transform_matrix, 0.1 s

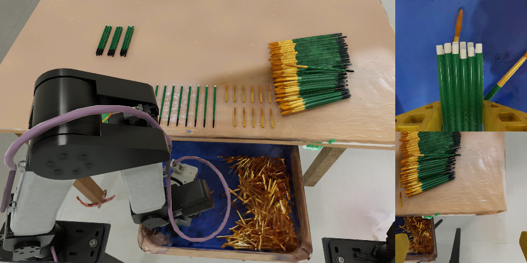R 270 -355 311, 46 0 -89, 0 -100 0, 94. L 137 89 -135, 40 -8 -91, -26 -97 -3, 33. Camera -85 2 561, 53 7 -84, 7 -100 -4
right matrix: 0.889 -0.002 0.458 0.270 0.000 -1.000 -0.004 -0.355 0.458 0.003 -0.889 0.311; gripper: 0.094
left matrix: 0.881 -0.258 0.397 0.137 -0.246 -0.966 -0.082 0.089 0.405 -0.025 -0.914 -0.135; gripper: 0.033

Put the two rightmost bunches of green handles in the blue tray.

right matrix: 0.889 -0.002 0.458 0.270 0.000 -1.000 -0.004 -0.354 0.458 0.003 -0.889 0.311
left matrix: 0.881 -0.258 0.397 0.137 -0.246 -0.966 -0.081 0.089 0.404 -0.027 -0.914 -0.135; gripper: 0.032
